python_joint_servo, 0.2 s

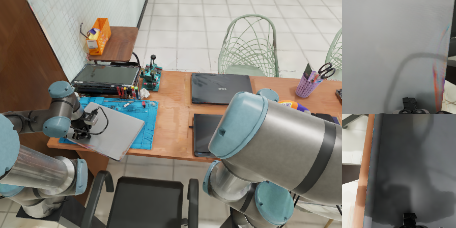R joints 65 -102 150 -138 -90 56, 306 -393 38, 0 0 -100, 98 17 0, 0. L joints -79 -75 -152 -43 90 -68, 278 318 38, 0 0 -100, -98 18 -1, 1. Camera -219 -116 887, 61 6 -79, 9 -100 0
right.servo_j([1.141, -1.777, 2.615, -2.411, -1.574, 0.973])
right.gripper.move(0.000)
left.servo_j([-1.374, -1.300, -2.656, -0.751, 1.567, -1.192])
left.gripper.move(0.001)

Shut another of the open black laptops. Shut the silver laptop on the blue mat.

left.servo_j([-1.374, -1.287, -2.653, -0.768, 1.567, -1.193])
left.gripper.move(0.000)
